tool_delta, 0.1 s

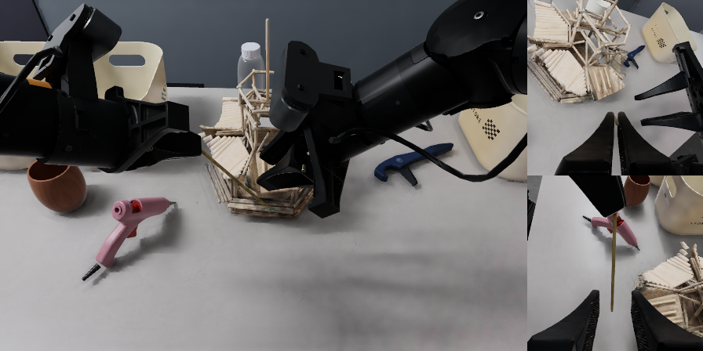R 12 270 282, -69 71 16, 9 -14 99, 30. L -78 234 278, 65 57 51, 76 -53 -37, 2. Camera 463, 1 71 71, 100 -1 0

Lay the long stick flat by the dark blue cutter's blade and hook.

R500500500500500500501 L503504500499501500498
